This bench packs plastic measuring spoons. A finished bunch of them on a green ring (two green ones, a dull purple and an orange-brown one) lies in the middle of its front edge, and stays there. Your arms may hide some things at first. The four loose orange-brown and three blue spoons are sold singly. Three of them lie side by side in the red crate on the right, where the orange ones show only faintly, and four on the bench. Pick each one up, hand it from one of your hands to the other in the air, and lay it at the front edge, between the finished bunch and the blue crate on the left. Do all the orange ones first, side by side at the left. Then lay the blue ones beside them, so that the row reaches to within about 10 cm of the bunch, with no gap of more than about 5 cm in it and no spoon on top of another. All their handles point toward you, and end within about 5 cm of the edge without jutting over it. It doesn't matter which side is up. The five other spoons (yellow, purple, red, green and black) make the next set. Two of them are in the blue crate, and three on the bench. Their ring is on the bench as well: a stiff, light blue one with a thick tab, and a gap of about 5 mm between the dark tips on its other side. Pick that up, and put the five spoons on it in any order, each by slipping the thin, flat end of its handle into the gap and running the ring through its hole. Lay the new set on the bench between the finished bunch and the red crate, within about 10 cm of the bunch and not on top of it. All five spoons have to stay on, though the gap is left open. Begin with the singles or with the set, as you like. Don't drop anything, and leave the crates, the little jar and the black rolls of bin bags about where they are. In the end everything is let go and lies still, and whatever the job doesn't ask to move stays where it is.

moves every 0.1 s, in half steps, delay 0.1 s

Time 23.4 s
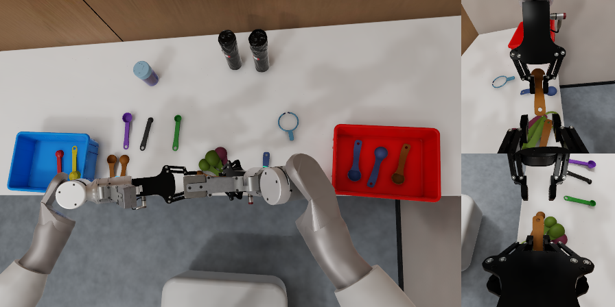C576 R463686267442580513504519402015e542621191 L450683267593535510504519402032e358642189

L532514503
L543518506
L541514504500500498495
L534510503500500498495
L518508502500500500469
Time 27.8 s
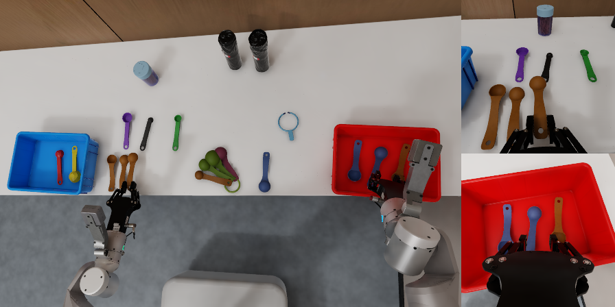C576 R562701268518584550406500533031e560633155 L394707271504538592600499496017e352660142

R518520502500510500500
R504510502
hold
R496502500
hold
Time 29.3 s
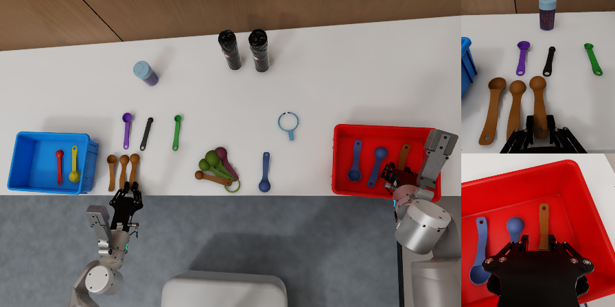C576 R572707275520584550407500537029e556635162 L393712271503538593600500497018e354661142

R518526520 L504506500500502500506
R509524509 L504504498
R502518504498500502479 L505496493
R502510500498500502479 L503488492
R502504500500500500481 L508466481500506500500
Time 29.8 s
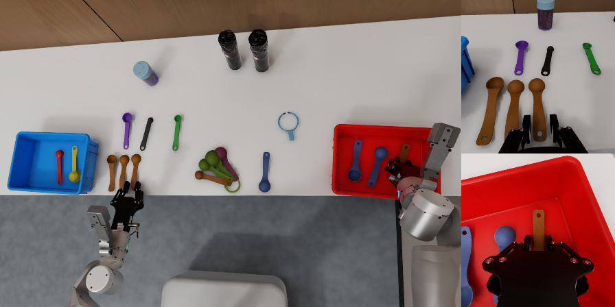C576 R575713278519585549407500537018e552636168 L393712271504537593600500496026e353660142

R502502500500500498485 L513446473500512500500
R502502498500500500486 L546446481504536504500
R502502498500500500486 L575456490507558505500
R500494498 L584464498509566507500
R500486496 L589462501511568507500
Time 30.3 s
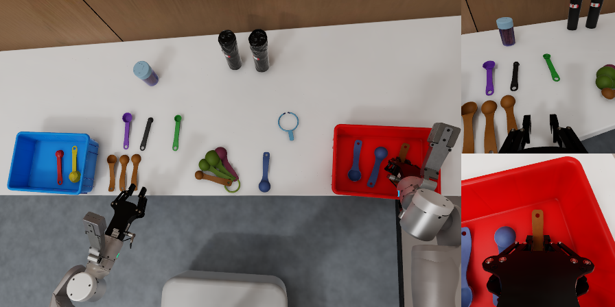C576 R575713278519585549407500537016e553635168 L409699267538534586591503459026e343654145

R494456499500496500490 L587464503511568507504
R490430501500494498490 L585462508511570507500
R464410502504480496490 L583462510511568507500
R436400500506464497490 L586460512511568507500
R405430493506450495490 L585460510511564505500
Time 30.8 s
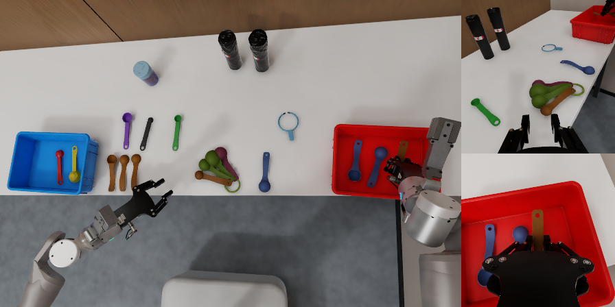C576 R568699277514585551404501526016e557632164 L430691266579531553552511415029e342648162

R385458491505440491490 L580460512511560505500
R368482485503434492490 L567468509509548505500
R370484487503434494490 L556472513508538503500
R372484489505434493490 L537484506504526502500
R370482491505434493490 L525488506502516502500
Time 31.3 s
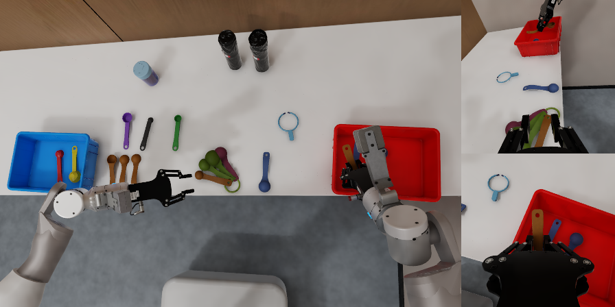C576 R537691275488582555405506470016e562625161 L447684266594532515509519402029e354644184

R368484489505434493490 L510496501502508502500
R367482493505434493490 L504500500
R366484491505434493490 L500504498
R367482493506434495490 L500504498
R371484493506434495490 L500504498
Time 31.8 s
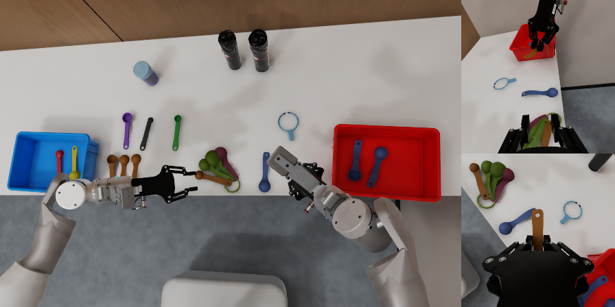C576 R502689271462582542441513421016e559622170 L449682267594533511504520402029e358643188

R371482495505436493490 L502504498
R385484495505444493490e448504563
R395484496506448495490e445504558
R419488498504462498490
R440490500504472498490
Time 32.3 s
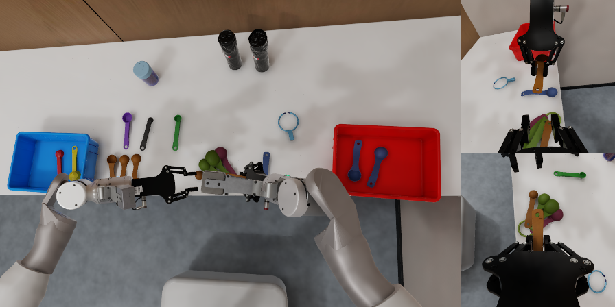C576 R473687267449583521490518402016e548622185 L450683267594533510504520402029e358643188

R460492502502480498490
R470492501502484500490
R484494504502492500490
R496496504
R500496504
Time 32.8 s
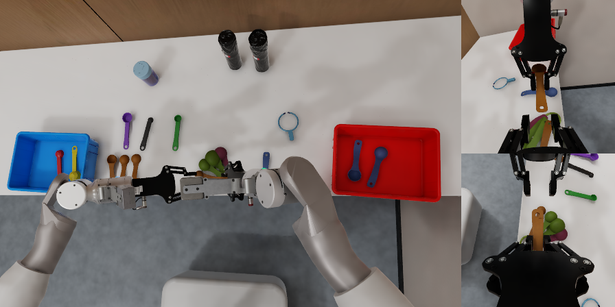C576 R464686267447584514504519402016e542621190 L450683267594533510504520402029e358643188

R502496502
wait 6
L510504499
L520506500
L534510503
L543512504
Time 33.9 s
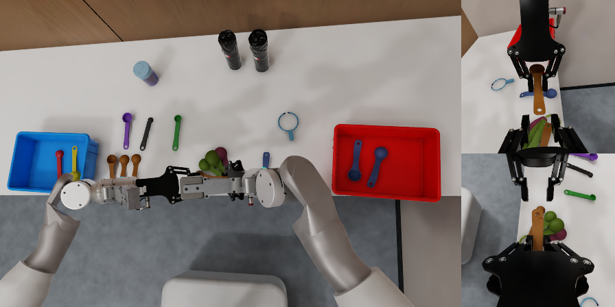C576 R465686267447584515504520402016e542621190 L453684267594533510504520402029e360643189

L540512502
L534510503
L520506504500498498470
L510500503500498498470
L502500502498498500483
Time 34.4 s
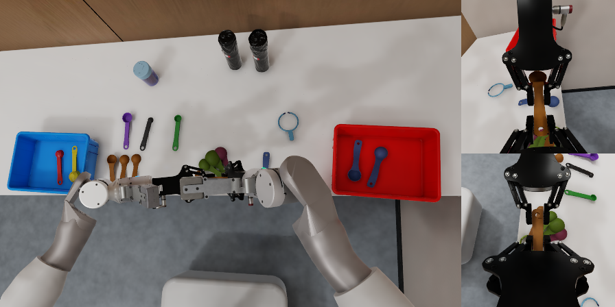C576 R465686267447584514504520402016e542621190 L460686267594532511504520402018e365644190

L500500502498500500483
L500500500500500500483
hold
hold
hold
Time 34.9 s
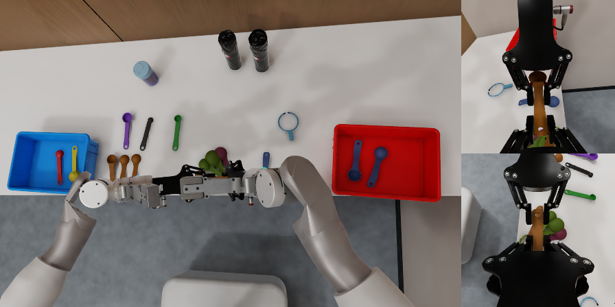C576 R465686267447584515504520402016e542621190 L460686267594533511504520402018e365644190

hold
hold
R498500500500500500521
R498500500500500500521
R500500500500500500517
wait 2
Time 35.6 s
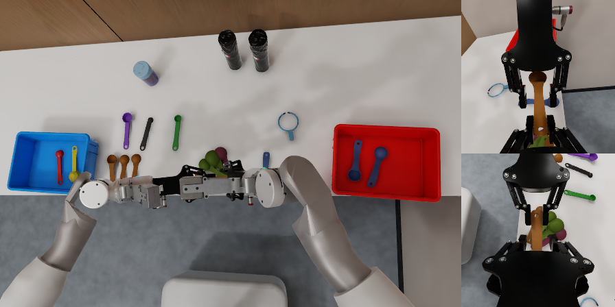C576 R464685267447584515504520402035e542620190 L461686267594533511504520402018e365644190

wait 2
R500498500
R500496500
R502478496 L494500501
R503460490500502500500 L488502501
R514470499498528504500 L466506501498490500490
R524492504497552506500 L446512501496482498490
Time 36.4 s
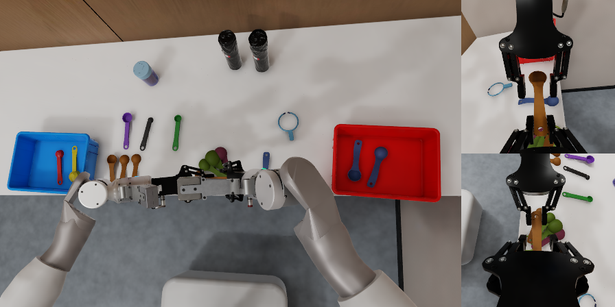C576 R465680267447583517499520402036e544620189 L459686267594533512505520402018e363645188

R532524501495560507500 L428522503494462497490
R530540501495562509500 L420528504492442497490
R530548501495564509500 L415536492488436497490
R528548499493564509500 L415538490488436497490
R524548500493564511496 L415538490488434497490
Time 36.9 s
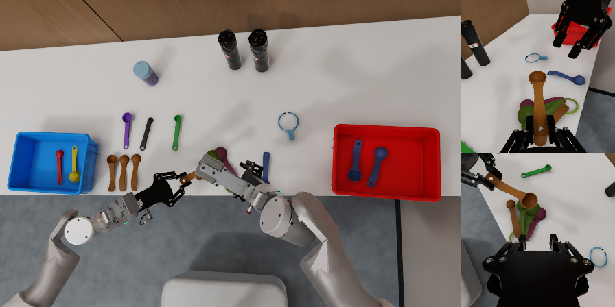C576 R474686271460581544443515419036e547631178 L440692270580532550549513414018e349650170

R522548500495564511500 L415536492487434495490
R522550498493566511500 L417536492487434495490
R520550498493566513500 L417536494487434495490
R518548498493564515500e404578461 L427532493489438493490
R518550498493564515500e405558471 L429530495489440495490
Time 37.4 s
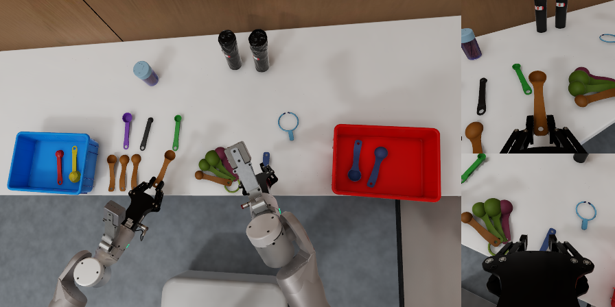C576 R483695274487580559406508468033e531655167 L416701271537538585591504459018e348656150

R520542502495554509500 L443524498491450495490
R510536499493542509500 L458516498493462495490
R506524499497530506500 L468512499496474496490
R502518500498518504500e488502503 L478508500498482498490
R502512498498508502500e507496505 L488504501498490500490
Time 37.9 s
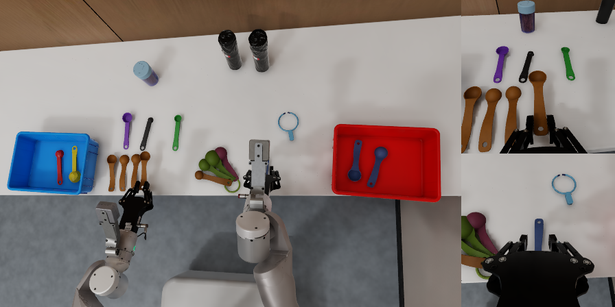C576 R488703275505581558400500508033e513664163 L403706270506543590600500494018e357662143

R504502500
L498498502
L498496502
L498496502
L498498502
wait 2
R501510508 L498510502
R502520516 L498522502502502500490
